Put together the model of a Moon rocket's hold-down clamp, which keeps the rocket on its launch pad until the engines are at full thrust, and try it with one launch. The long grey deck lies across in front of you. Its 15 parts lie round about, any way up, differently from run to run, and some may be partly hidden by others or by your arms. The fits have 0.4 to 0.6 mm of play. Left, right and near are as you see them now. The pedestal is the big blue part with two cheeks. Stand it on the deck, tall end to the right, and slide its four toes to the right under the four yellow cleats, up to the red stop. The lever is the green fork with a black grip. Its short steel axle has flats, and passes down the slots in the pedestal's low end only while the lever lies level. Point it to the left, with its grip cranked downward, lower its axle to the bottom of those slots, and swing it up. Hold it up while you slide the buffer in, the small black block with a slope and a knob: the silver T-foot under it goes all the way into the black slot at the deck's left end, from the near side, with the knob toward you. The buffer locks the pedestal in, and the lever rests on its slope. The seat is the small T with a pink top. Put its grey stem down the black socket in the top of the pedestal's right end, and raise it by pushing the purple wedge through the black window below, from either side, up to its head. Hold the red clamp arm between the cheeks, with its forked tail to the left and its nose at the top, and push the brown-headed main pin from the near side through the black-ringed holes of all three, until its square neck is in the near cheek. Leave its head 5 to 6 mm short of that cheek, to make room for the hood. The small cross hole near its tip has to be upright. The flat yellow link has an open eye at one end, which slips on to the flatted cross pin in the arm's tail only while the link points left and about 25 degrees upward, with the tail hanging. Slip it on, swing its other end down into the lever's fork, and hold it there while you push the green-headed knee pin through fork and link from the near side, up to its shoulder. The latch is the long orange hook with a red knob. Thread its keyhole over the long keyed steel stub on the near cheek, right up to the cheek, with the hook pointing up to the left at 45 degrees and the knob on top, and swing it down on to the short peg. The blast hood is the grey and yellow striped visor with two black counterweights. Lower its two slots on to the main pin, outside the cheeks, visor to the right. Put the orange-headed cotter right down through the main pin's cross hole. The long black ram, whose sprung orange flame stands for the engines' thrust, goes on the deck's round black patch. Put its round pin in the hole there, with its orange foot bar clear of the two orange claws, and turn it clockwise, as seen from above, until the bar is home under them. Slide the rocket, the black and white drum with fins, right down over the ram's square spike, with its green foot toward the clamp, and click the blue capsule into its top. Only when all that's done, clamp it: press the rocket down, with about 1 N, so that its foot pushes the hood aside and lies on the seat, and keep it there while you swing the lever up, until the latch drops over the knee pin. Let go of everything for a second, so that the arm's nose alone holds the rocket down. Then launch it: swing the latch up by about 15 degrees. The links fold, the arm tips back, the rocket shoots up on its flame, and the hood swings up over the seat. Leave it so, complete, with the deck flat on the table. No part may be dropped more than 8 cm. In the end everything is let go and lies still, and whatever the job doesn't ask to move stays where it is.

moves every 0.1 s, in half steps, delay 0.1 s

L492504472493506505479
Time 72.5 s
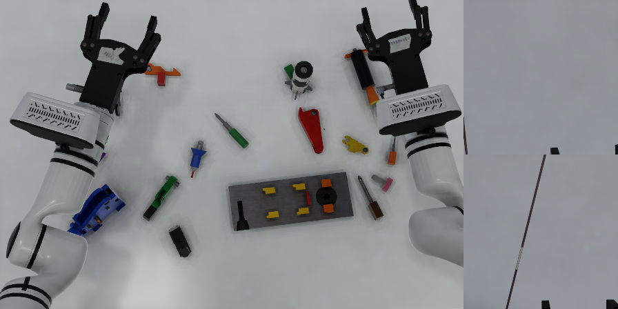C576 R558696357482508598595475519062e587646248 L465685346524505597597505476062e442651220

L485506447485512508479
L464518413475518514486
L457528391471522517500
L453538379468524521500
L454540377468526523500
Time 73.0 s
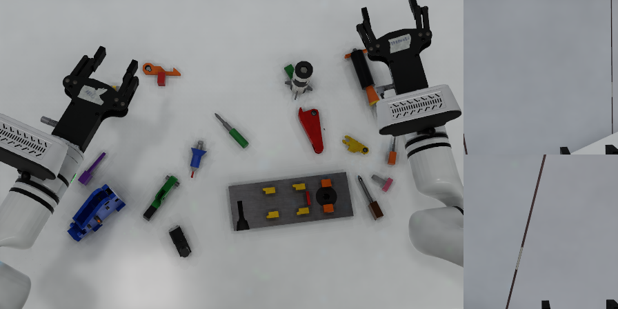C576 R558696357482508598595475519062e587646248 L461689328537525590592506461042e424642208

L454544377466528523500
L454548377466528521500
L455550379468526521500
L457552381468526519500
L463548396471524515500
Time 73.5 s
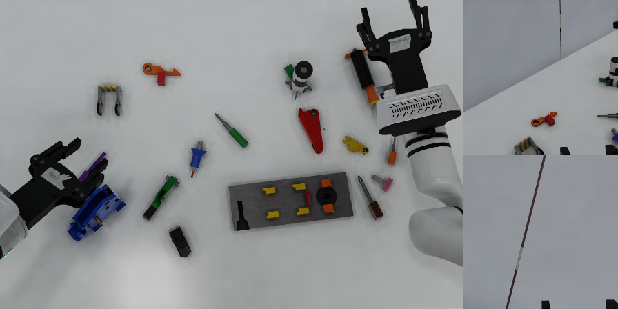C576 R558696357482508598595475519062e587646248 L451702297548556568579505439042e406619204

L464546411475520516500
L474536439484514511500
L483528457489510506500
L491514480493506503500
L497504495
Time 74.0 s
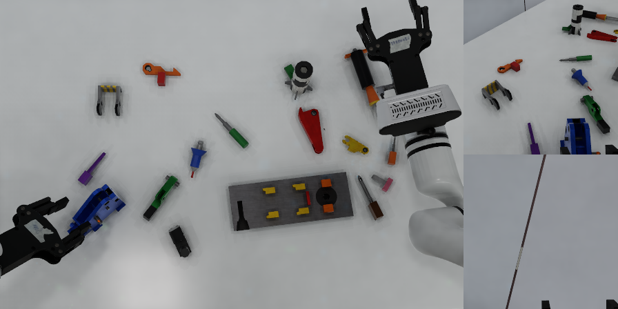C576 R558696357482508598595475519062e587646248 L445711279551570550570500429042e402610206

hold
hold
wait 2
L518508515500500500492
L535516532500502500492
L551524545502502500495
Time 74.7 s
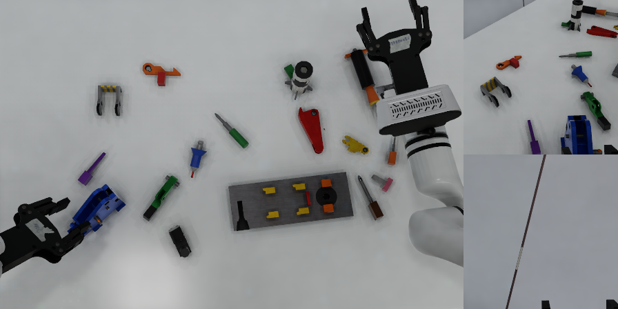C576 R558696357482508598595475519062e587646248 L446713280551571549570500428037e403611209

L553532547
L543532536
L530528525
L514518513
L509508506
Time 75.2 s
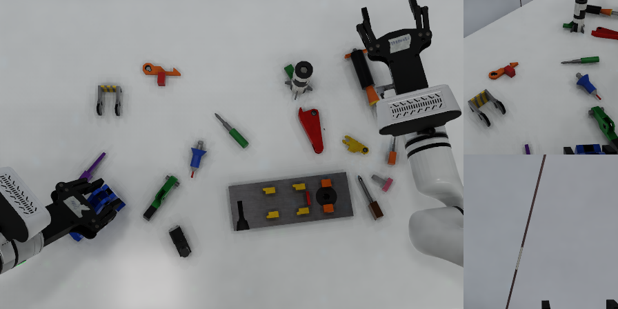C576 R558696357482508598595475519062e587646248 L455719289551571549569501428035e406618216

L504502503500502500465
L502500500500502500465
L502500500500500500476
L502500500500500500476
L502500500500500500476
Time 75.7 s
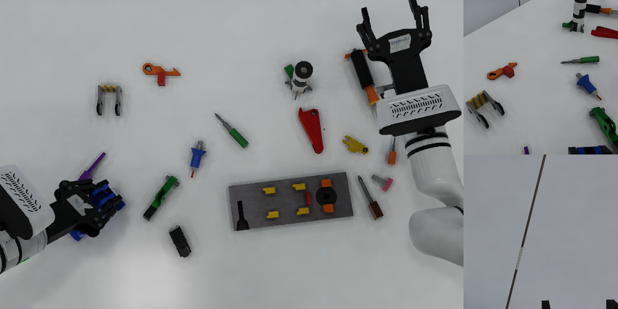C576 R558696357482508598595475519062e587646248 L456720289551571549569501428025e406618217

hold
L502478498
L504454499
L538446502500510500490
L570450504500520500490
L605458503502528498490
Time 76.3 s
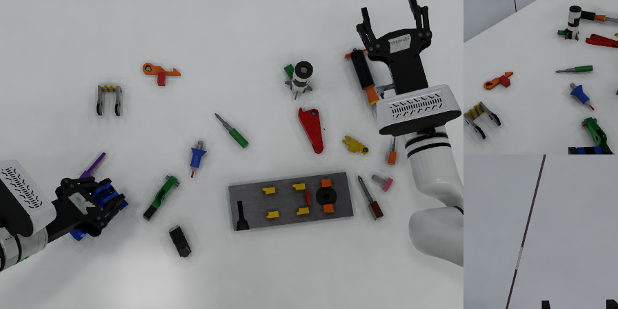C576 R558696357482508598595475519062e587646248 L460713289552571546566500425025e405613219

L613470503502530500490
L621480502502532500490
L627480503502534498490
L627486503500532498490
L625488503502532498490
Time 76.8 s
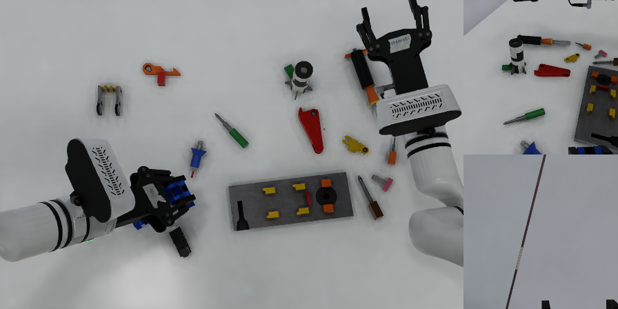C576 R558696357482508598595475519062e587646248 L488708289563571532545500411025e411609237

L625494503502532500490
L623498502502532500490
L619504502502532500490
L613510501500530498490
L575526500500518498490
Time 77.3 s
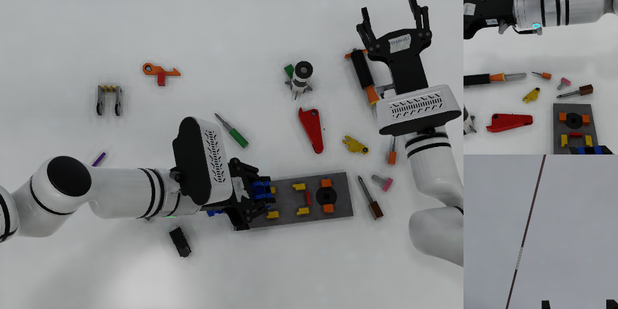C576 R558696357482508598595475519062e587646248 L517708289569571514520500402025e428610256

L538542500500508500490
L510532500
L504512499
hold
hold
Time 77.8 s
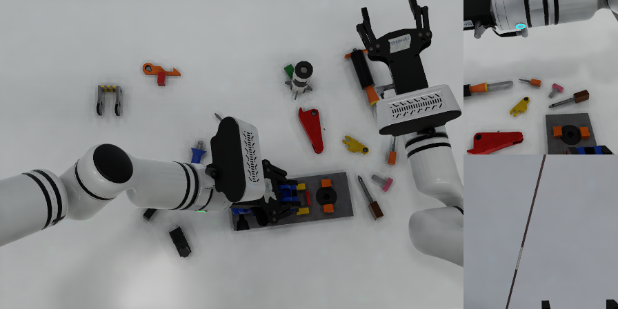C576 R558696357482508598595475519062e587646248 L525714289570571510514500401025e437616259

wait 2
L500504500
L498510502
L498508502
L498508502
L500510500
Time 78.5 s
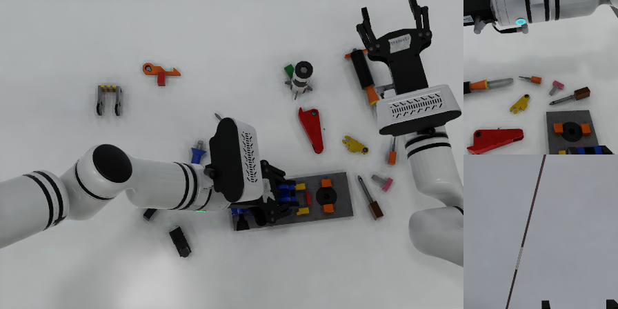C576 R558696357482508598595475519062e587646248 L524715289570571510514500401025e437617259

L500512500
L502512500
L502506500
hold
hold
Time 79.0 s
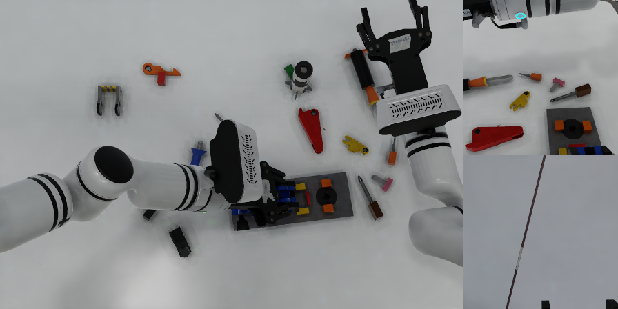C576 R558696357482508598595475519062e587646248 L524717289570571510514500401025e438619258

hold
L504500501
L510500500
L514500500
L514500502
L514500502
L513500504
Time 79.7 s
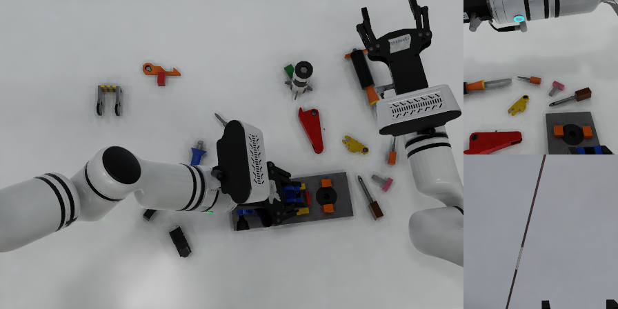C576 R558696357482508598595475519062e587646248 L527717289570571510514500401025e440620259

L514500502
L514500502
L514500502
L516500503
L510500502
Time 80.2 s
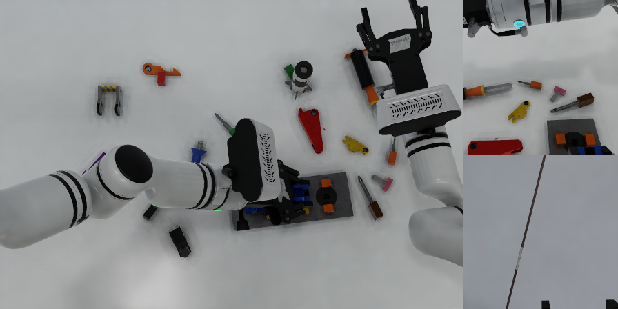C576 R558696357482508598595475519062e587646248 L530717290570571510514500401025e442620260

hold
hold
hold
L500500500500498500514
L500500500500498500507
L500500500500500500506
